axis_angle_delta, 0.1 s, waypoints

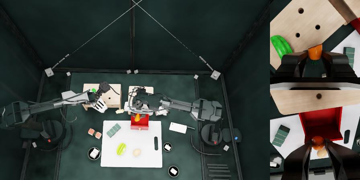R 73 -30 134, -12 3 -99, -13 -99 -2, 25. L 139 182 150, 24 -19 -95, -67 -74 -2, 26. Camera -293 -18 1300, 41 1 -91, 2 -100 0

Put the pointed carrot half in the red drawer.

right position: 0.7 -0.8 -0.6; rotation: -0.22 -0.81 0.55 5.4; gripper: 1.3
left position: 2.8 -1.1 0.8; rotation: -0.67 0.69 0.28 1.0; gripper: 1.3
